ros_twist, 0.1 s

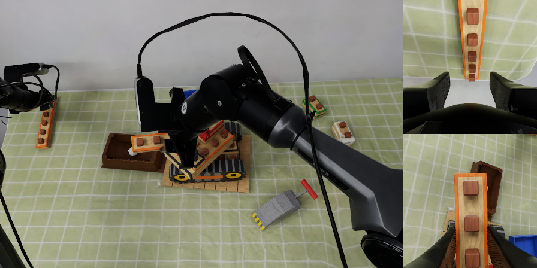R 310 96 229, 17 52 -83, 95 15 29, 31. L 535 506 67, 50 8 -86, -13 99 2, 54. Camera 13 -3 711, 54 5 -84, 1 -100 -5

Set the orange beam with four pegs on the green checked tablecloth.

right_twist: {linear: {x: -0.099, y: 0.068, z: -0.046}, angular: {x: -0.04, y: -0.06, z: 0.59}}
right_gripper: {position: 0.017}
left_twist: {linear: {x: 0.001, y: -0.005, z: 0.002}, angular: {x: 0.00, y: 0.00, z: 0.00}}
left_gripper: {position: 0.055}
